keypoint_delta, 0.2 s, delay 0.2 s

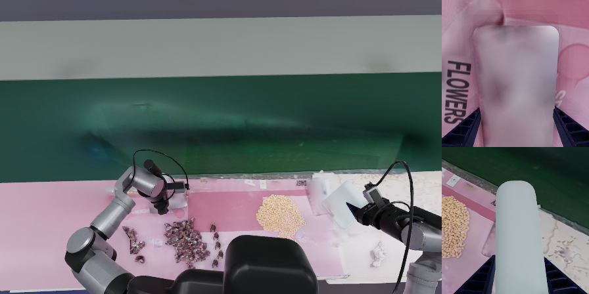R 484 1033 305, -33 70 63, 85 -7 53, 47. L -216 1220 354, 17 98 4, 20 1 -98, 76. Camera 1234, 1 89 45, 100 -1 0

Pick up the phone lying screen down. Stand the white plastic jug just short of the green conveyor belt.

R500500500523498514478501486 L500500500497500521505500480
